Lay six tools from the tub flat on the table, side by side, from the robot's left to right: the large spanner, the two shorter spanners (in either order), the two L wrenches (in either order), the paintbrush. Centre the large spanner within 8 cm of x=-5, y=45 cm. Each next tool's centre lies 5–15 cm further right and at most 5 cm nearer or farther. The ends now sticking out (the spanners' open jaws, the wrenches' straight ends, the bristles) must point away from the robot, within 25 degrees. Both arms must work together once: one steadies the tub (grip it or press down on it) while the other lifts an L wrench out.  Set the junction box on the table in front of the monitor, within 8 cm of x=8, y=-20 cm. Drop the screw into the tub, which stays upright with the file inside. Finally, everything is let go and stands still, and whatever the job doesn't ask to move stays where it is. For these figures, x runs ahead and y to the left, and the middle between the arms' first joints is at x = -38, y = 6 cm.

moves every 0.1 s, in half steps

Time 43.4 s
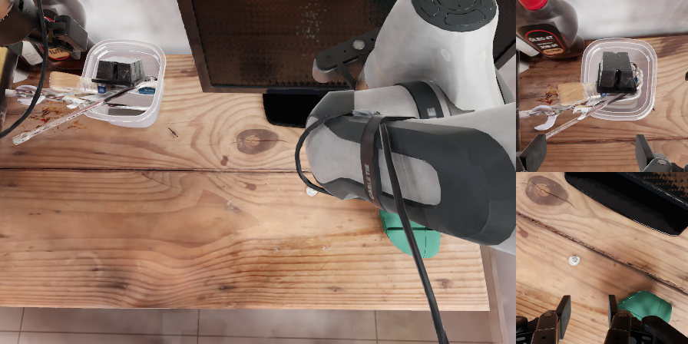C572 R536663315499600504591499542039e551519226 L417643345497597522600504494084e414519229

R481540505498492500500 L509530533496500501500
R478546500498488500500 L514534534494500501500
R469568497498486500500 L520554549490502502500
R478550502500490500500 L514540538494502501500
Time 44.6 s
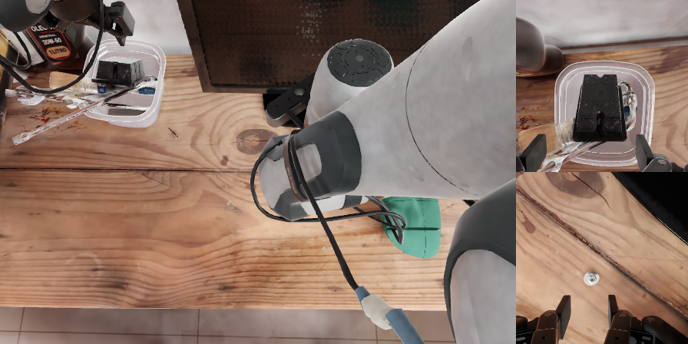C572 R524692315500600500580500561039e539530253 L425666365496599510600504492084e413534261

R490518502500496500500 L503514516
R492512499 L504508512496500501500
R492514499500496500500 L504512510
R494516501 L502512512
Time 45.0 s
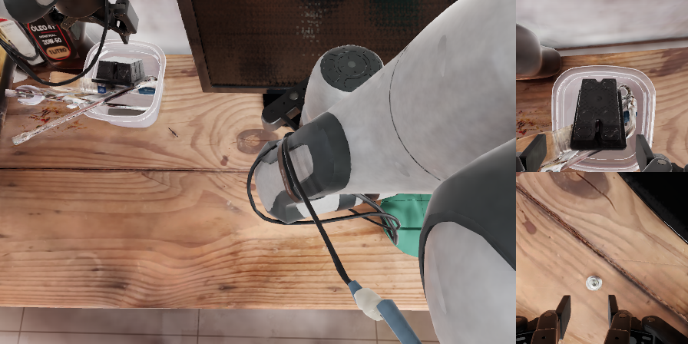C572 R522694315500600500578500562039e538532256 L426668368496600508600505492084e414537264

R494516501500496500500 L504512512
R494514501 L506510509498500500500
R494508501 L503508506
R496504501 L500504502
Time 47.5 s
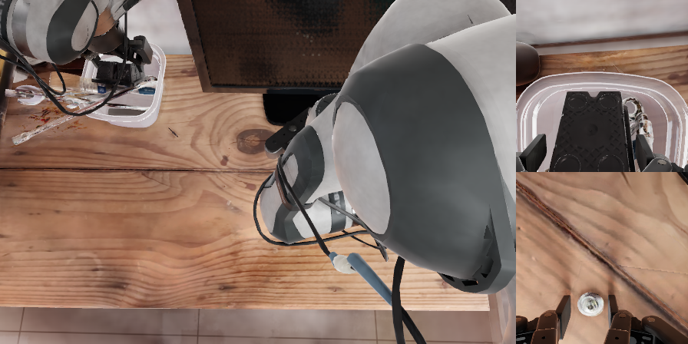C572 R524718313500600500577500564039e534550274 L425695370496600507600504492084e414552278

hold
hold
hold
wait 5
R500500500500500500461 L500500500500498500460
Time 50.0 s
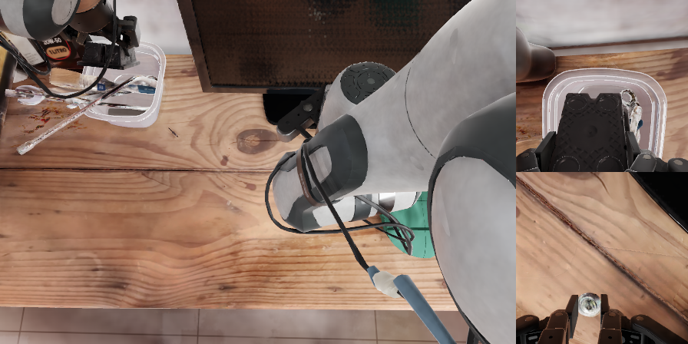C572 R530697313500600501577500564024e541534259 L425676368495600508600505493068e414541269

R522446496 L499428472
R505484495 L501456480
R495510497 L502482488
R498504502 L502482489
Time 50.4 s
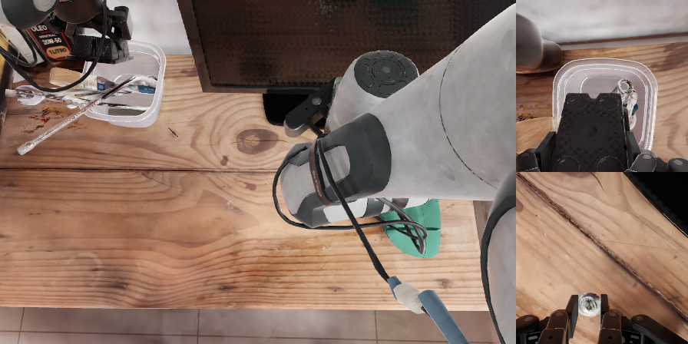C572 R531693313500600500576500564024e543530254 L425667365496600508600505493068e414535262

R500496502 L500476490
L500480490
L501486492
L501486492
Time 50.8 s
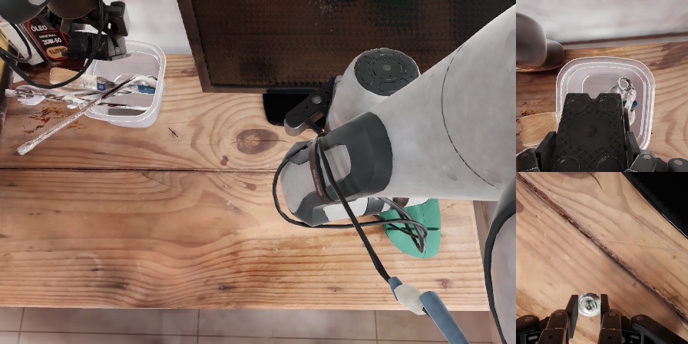C572 R531692313500600500577500564024e543530254 L425664364496600508600505493068e414533260

L501484492
L501488492
L501494494
L501498496
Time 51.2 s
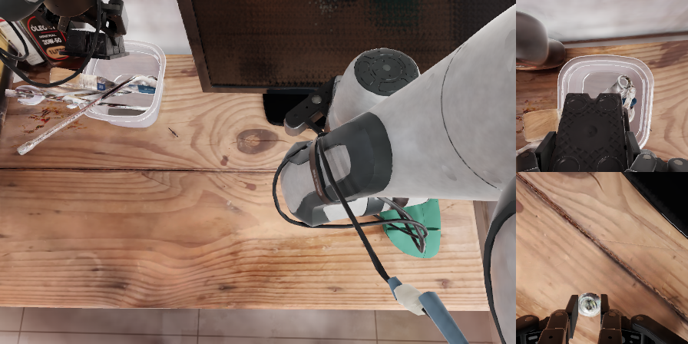C572 R531692313500600500577500564024e543530254 L425662363496600508600505493068e414532259

hold
hold
hold
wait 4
R517500505500492500490 L519508477500510498490
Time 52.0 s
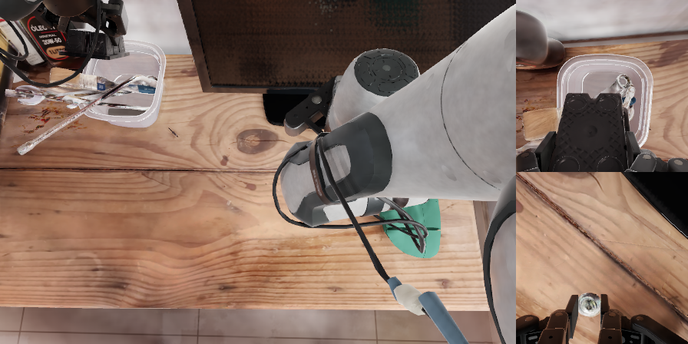C572 R531693313500600500577500564024e543530254 L425662363496600507600505493068e414532258

R536500510500484500490 L537514453502520498490
R549500514500482500490 L547518442503522495490
R528500510500490500490 L525510466504514497490
R519500507498488500490 L521510470502514498490
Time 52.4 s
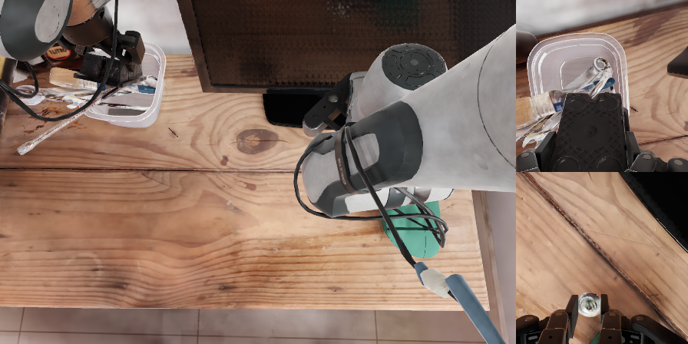C572 R539693315500600500569500573024e547530255 L433665353499600508597503478068e415529253

R526500508498482500490 L530512461502520498490
R547500513498482500490 L546518444504522497490
R530502509500490500490 L527508465504514497490
R521502507500490500490 L523510470502514498490
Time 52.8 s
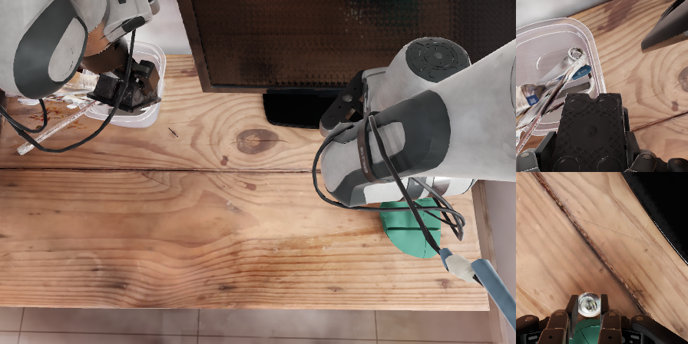C572 R546693317500600500561500580024e551531256 L440667344502600510594502465068e416527250

R526500510500484500490 L532512462502520498490
R545500515500482500490 L548518446504522497490
R530500509498490500490 L527510467504512497490
R521500507498488500490 L526510475504512497490
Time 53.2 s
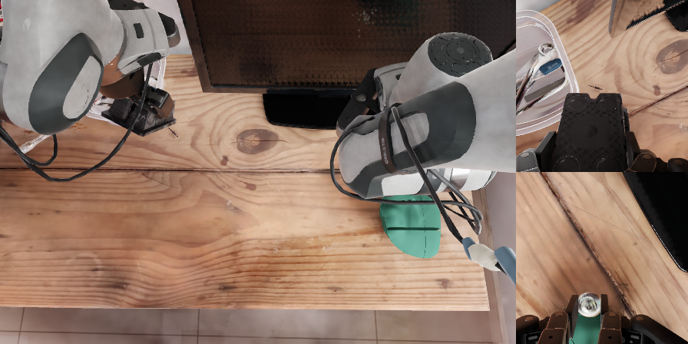C572 R553693319501600500552500586024e554531257 L447670336505599511588501453068e417526247

R528500510500482500490 L540514471503520495490
R547500513500482500490 L558520458503522493490
R549502512498482502490 L557520466505520493490
R541500514498482502490 L555518477507520493490
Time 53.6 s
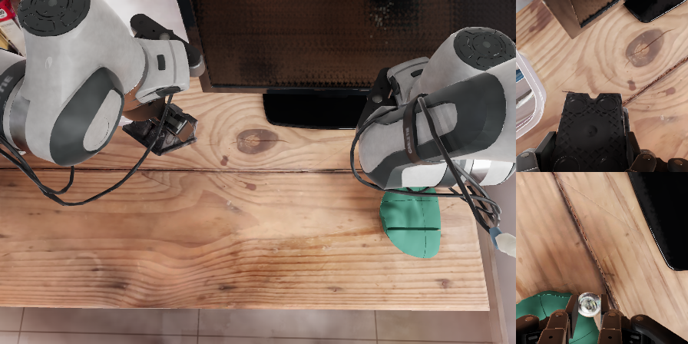C572 R561693321500600500540500592024e558532258 L458673328510599512579499439068e419526247

R539500514500482500490 L559520478507520493490
R538500512500482500490 L561522486507518493490
R538502512498482500490 L564520494507516491490
R545500513498482500490 L568522493507518491490
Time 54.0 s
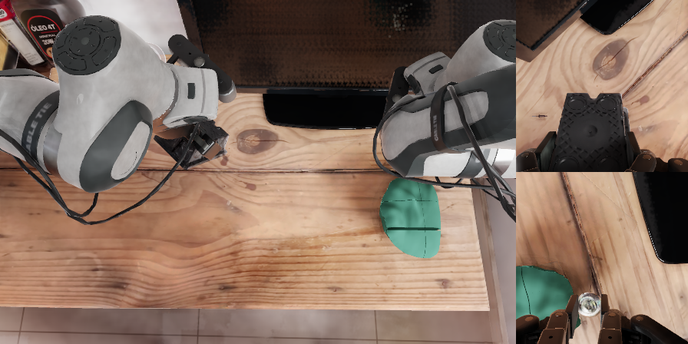C572 R570693324501600500527500596024e563533258 L471678325518597515570498429068e421529252

R543500513500482500490 L566522497507518491490
R538500512500482502490 L567522501509516491490
R540500512500482502490 L571522503508516489490
R526500510498488500490 L543516501505510493490
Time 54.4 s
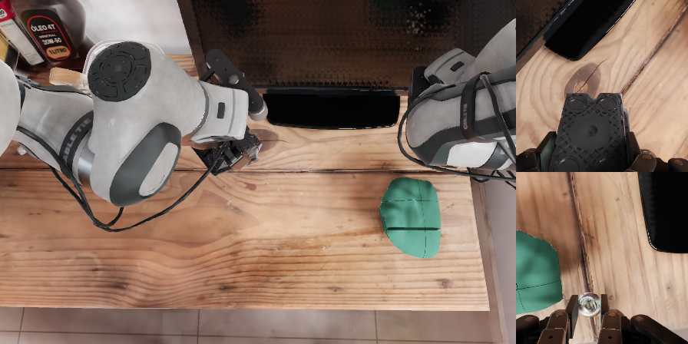C572 R579693326500600500515500599024e568534259 L485682324527595517561497421068e423534259

R505500503 L541514503503508493490
R492498501 L555514503507514493490
L577524500508518489490
R504498499 L547520501505510493490
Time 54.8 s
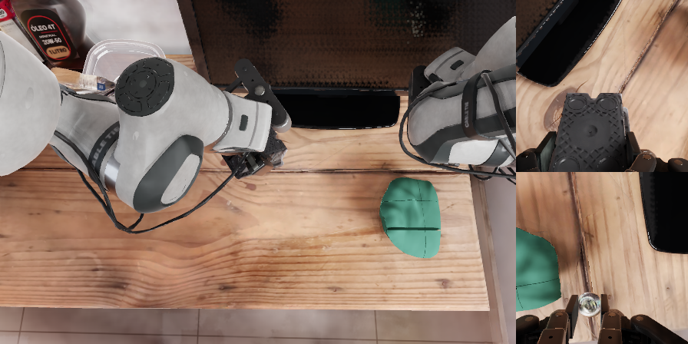C572 R579693326500600500514500599024e568535259 L497685324534592518553497415068e426539265

L537514506505508493490
L553512504507514493490
L577524498506516489490
L547520501503510493490
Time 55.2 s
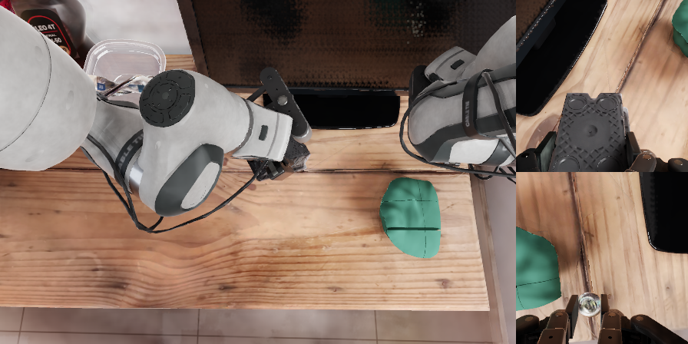C572 R579693326500600500513500599024e568535259 L507688323540590518545498411068e428544270

L539516506505508491490
L551518504508512487490
L567528499508514485490
L561536504509512480490
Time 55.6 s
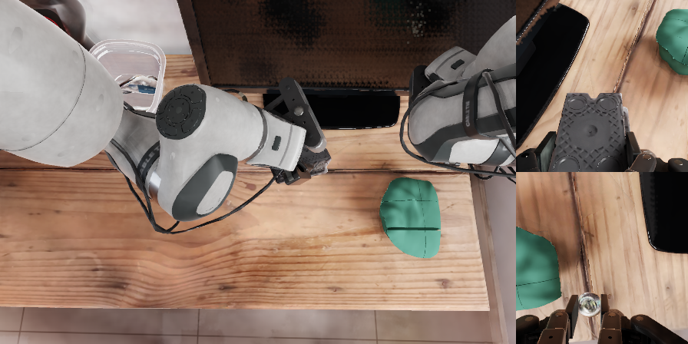C572 R579693326500600500513500599024e568535259 L518693324550585519536499407068e429555277

L560530510511510478490
L549526504507508481490
L547534504507508479490
L556530509510508472490
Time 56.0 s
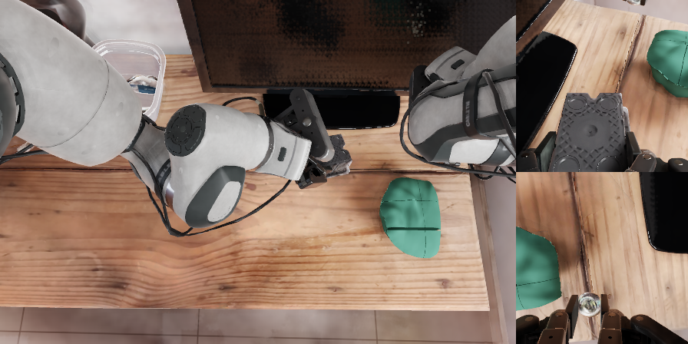C572 R579693326500600500513500599024e568535259 L528697325561576520531500405068e428567285

L544530507506506477490
L537534506507504481490
L542518507509506480490
L547522504507506479490e474598516
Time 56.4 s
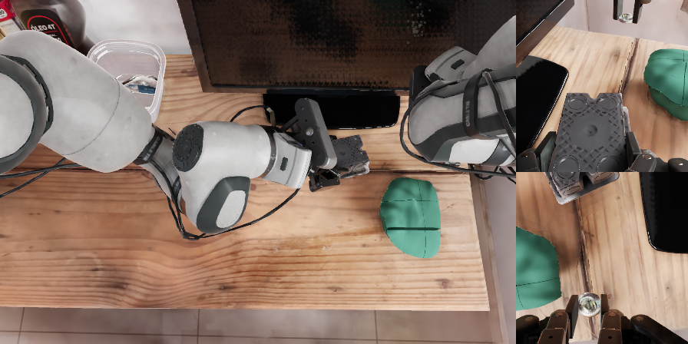C572 R579693326500600500513500599024e568535259 L537702326574564521527501404068e425586291

L523526502504504485490
L505518503
L504516499
L507522495
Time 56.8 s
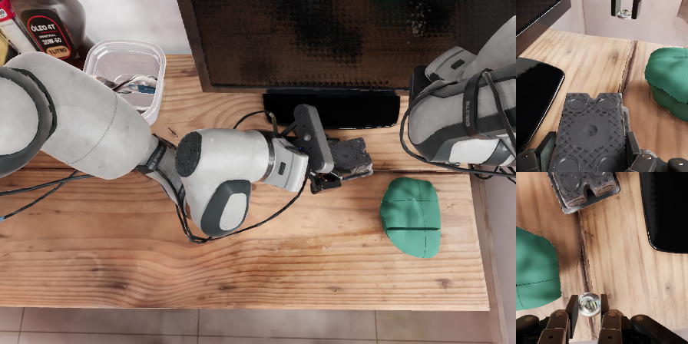C572 R579693326500600500513500599024e568535259 L540708327578559521526501403068e421598292

L504524497
L500520498
L500514498
L502514498e490520500
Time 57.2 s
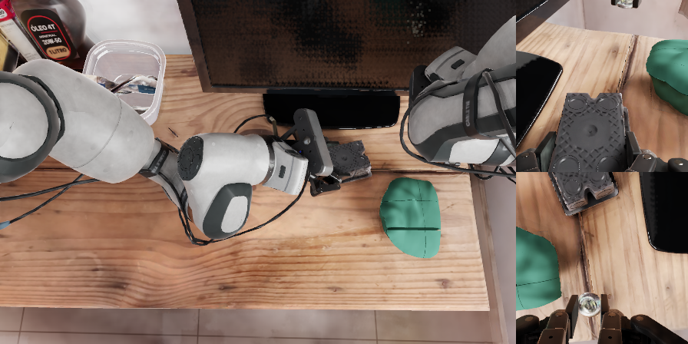C572 R579693326500600500513500599024e568535259 L540711327578559521526501403068e421601292

L502516498e490522500
L502516498
L500510498
L502506498
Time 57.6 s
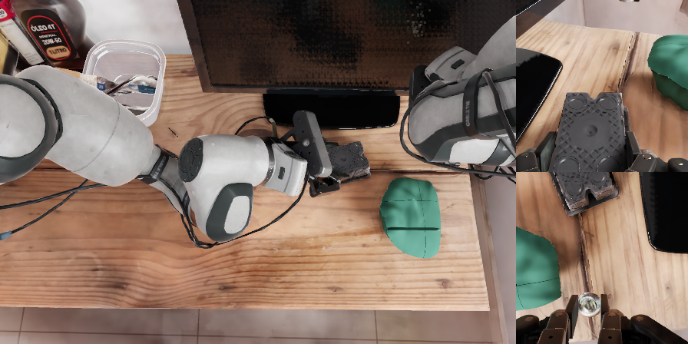C572 R579693326500600500513500599024e568535259 L540712327578559521526501403068e420604292

L501506496500500500522
L501506496500500500522
L501506496500500500522
L502504498500500500514
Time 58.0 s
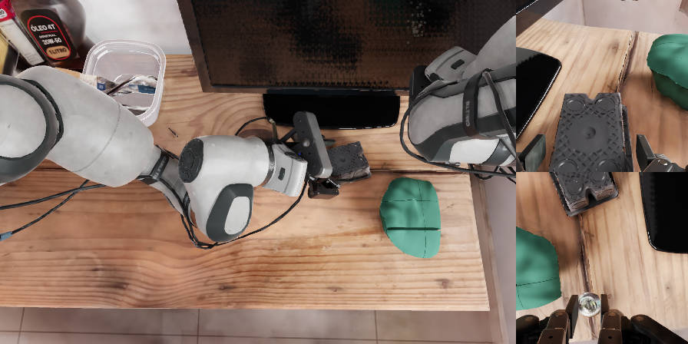C572 R579693326500600500513500599024e568535259 L540713326578559521526501403087e420604292

L500502498500500500505
L500502500
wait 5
L483456495
L466410491
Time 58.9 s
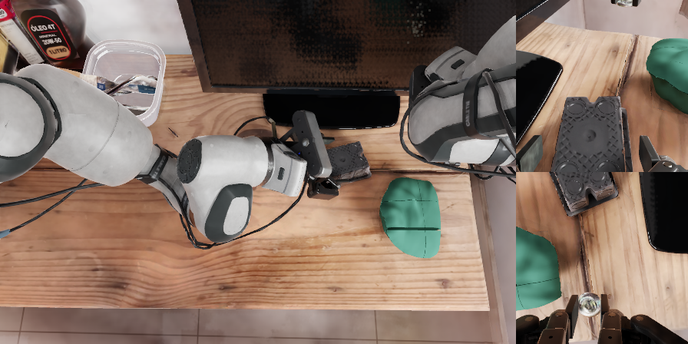C572 R579693326500600500513500599024e568535259 L539708326578558522526501403090e420599292

L447400486494496511460
L443424487489490518460
L451450486488484524460
L453464487486480529460
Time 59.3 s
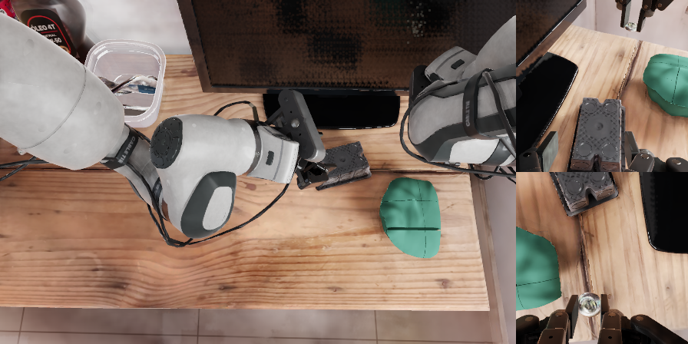C572 R579693326500600500513500599024e568535259 L529693325571567523533498406066e419574289

L446468491485480533470
L446462493485480533480
L442468493485478531490
L444470491484478529500
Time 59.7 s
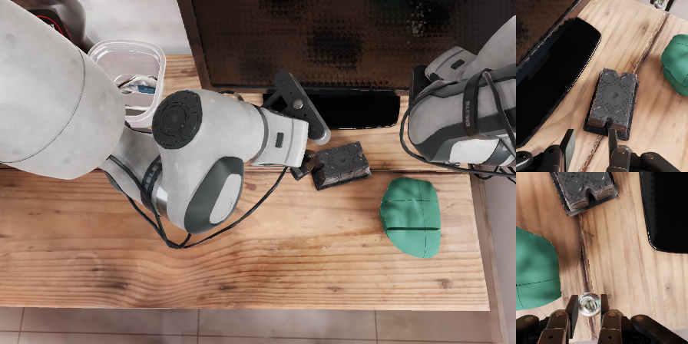C572 R579693326500600500513500599024e568535259 L517685324547585524550497413036e431548271

L448474490486476525500
L444474495485474523500
L444478495487474518500
L446478495486472516500
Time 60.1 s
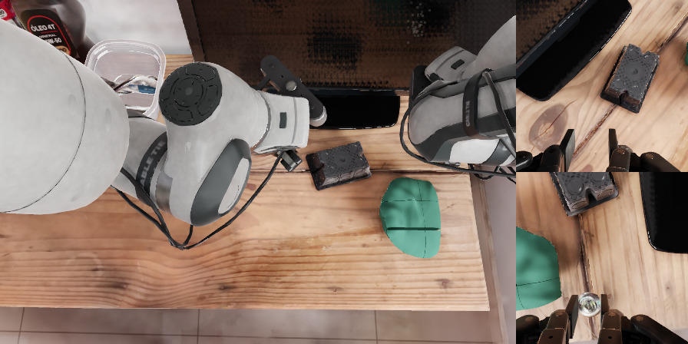C572 R579693326500600500513500599024e568535259 L506680323530593522566496425036e438536256

L447482496488470514500
L449484496488470512500
L449488496489468508500
L447490498488466504500
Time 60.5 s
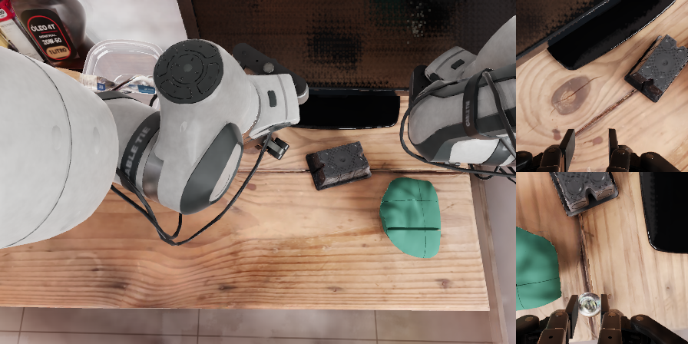C572 R579693326500600500513500599024e568535259 L496676323519596520582496444036e440531247

L449492498490464502500
L451492498490462502500
L451494498492464503500
L453492498492464501500
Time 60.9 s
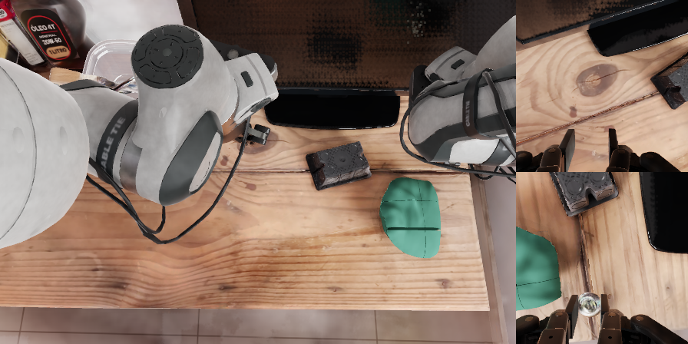C572 R579693326500600500513500599024e568535259 L486674324513597518595494470036e439529243

L451492498490464502500
L449492498490464502500
L453492498490464502500
L453494498492464501500
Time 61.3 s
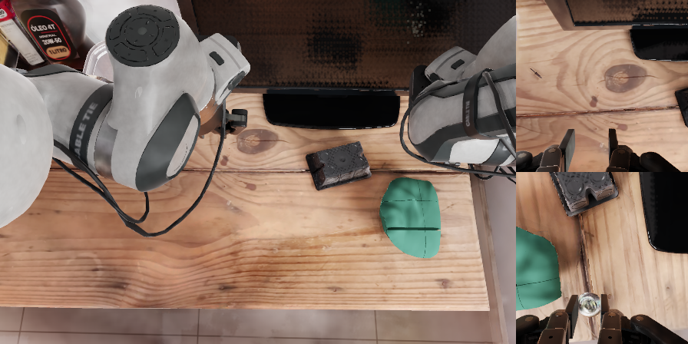C572 R579693326500600500513500599024e568535259 L476673325507599515600493498036e436527241

L453494498492464501500
L453492498492464501500
L453492496490464502500
L453492498490464502500
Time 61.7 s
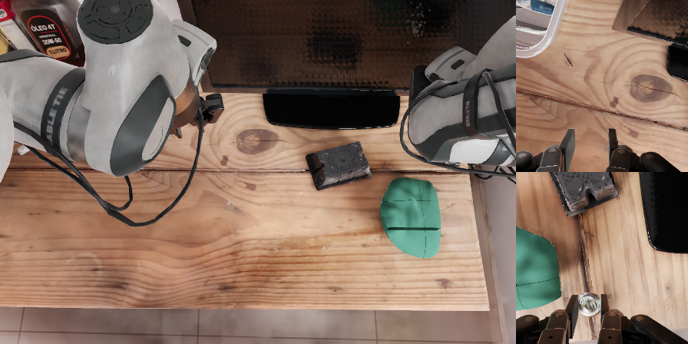C572 R579693326500600500513500599024e568535259 L466671326503599511596494526036e434526240

L453494498492464499500
L455496499496464499500
L455498497498464498500
L457498497498466500500
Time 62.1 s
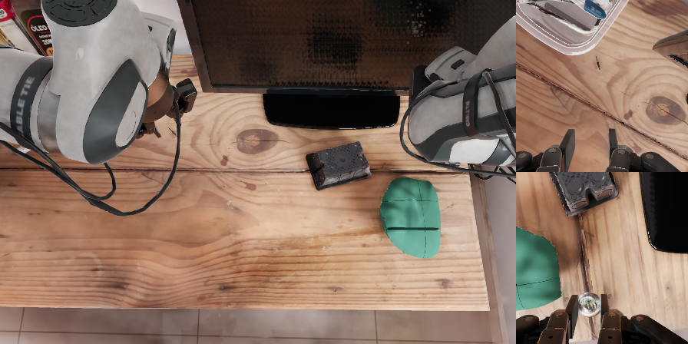C572 R579693326500600500513500599024e568535259 L456670326501600509585494552036e431525240

L457500499500466500500
L459502499500466500500
L459504499504466499500
L459504499506466499500
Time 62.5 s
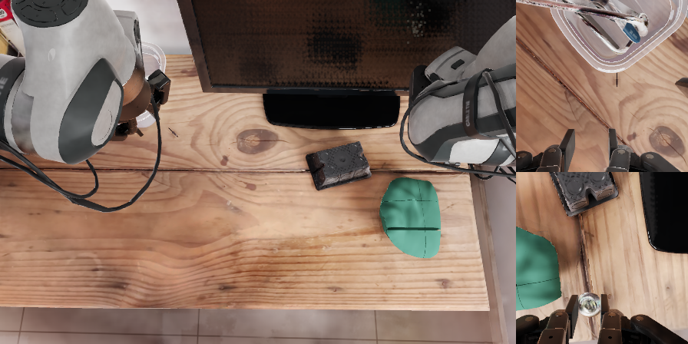C572 R579693326500600500513500599024e568535259 L447670328499599511568493573036e429524239

L461506498508466499500
L461506498508466501500
L462508500510466500500
L462510500512466500500
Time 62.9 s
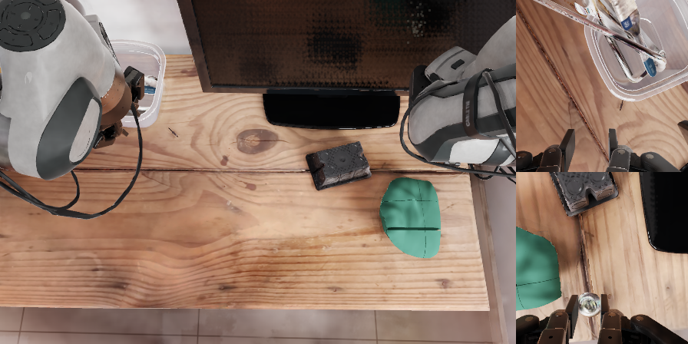C572 R579693326500600500513500599024e568535259 L439671329496598518547486587036e429524239

L460514500514468502500
L464516500514468502500
L466516502516468501500
L462516502519468503500
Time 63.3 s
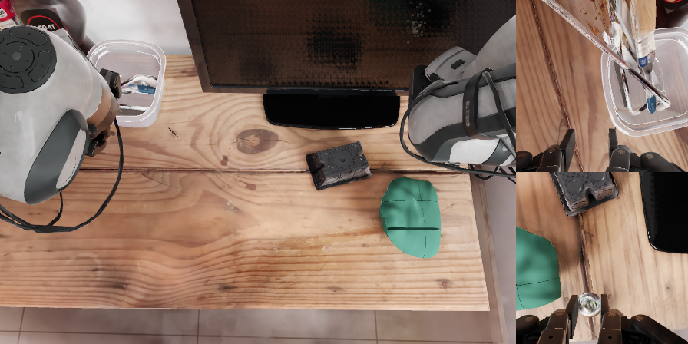C572 R579693326500600500513500599024e568535259 L432674330491596526527477594036e432525240

L462516502519466503500
L464516502519466503500
L462516502519468503500
L462516502519468503500
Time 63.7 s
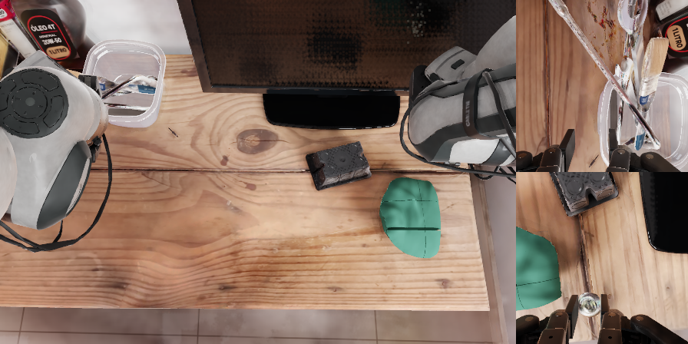C572 R579693326500600500513500599024e568535259 L423677331480591538501462592036e446531242

L462516502519466503500
L464516502517466503500
L465518500517468503500
L464518502519466503500
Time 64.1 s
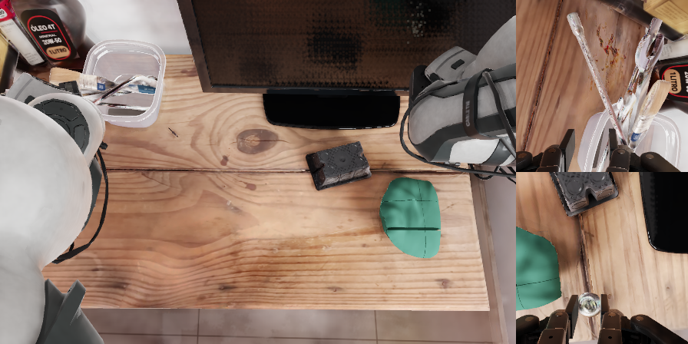C572 R579693326500600500513500599024e568535259 L417679332470585542481451585036e457539243

L464516502516470501500
L472514501512476502500
L476508502510480500500
L484506499506488501500
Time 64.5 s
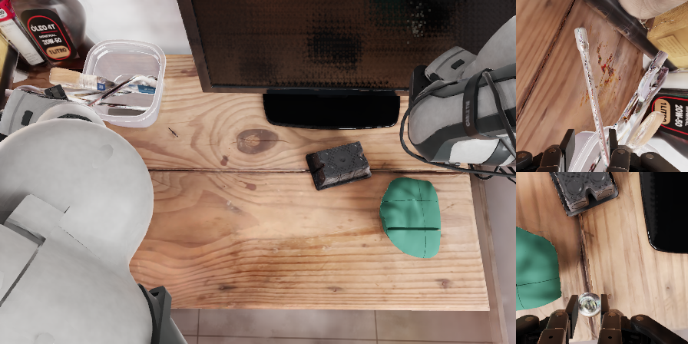C572 R579693326500600500513500599024e568535259 L410682334460580545466442574036e466547245

L489506496504490501500
L485506496506488501500
L482508499507486503500
L484510499507486503500
